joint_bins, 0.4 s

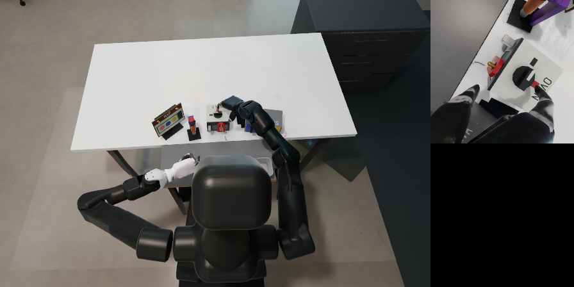R joints -73 -19 44 39 -26 -1 40, 598 -23 148, 1 23 -97, 82 56 14, 78, tips 0 78 171, 1 168 178, -12 94 122, -29 102 125, -46 106 121. L joints -39 60 -63 -32 105 -1 1, 388 129 134, 92 -12 -37, -15 -99 -6, 43, tips -3 100 159, -3 166 162, 11 110 106, 31 106 108, 49 108 108. Camera -92 20 1174, 46 0 -89, -2 -100 -1

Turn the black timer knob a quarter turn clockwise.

113 149 117 210 144 111 128 229 128 128 128 128 128 128 128 128 128 128 128 128 128 128 128 128 128 128 128 128 128 128 136 128 128 128 128 128 128 128 128 128 128 128 128 128 128 128
